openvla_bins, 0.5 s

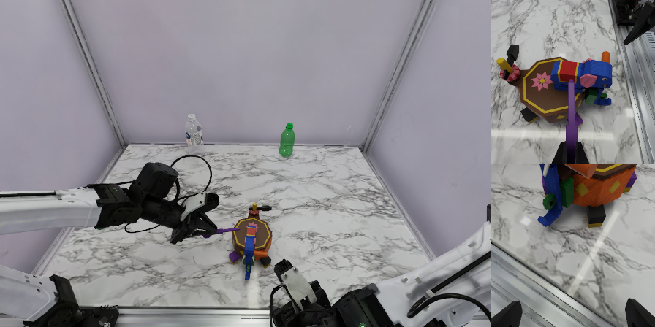R 93 312 534, -37 15 92, 85 -34 40, 78. L -86 167 594, 81 43 40, 5 64 -77, 9. Camera 659, 1 -77 -64

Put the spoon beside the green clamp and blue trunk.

129 128 129 128 128 129 214 129 166 139 131 127 158 0
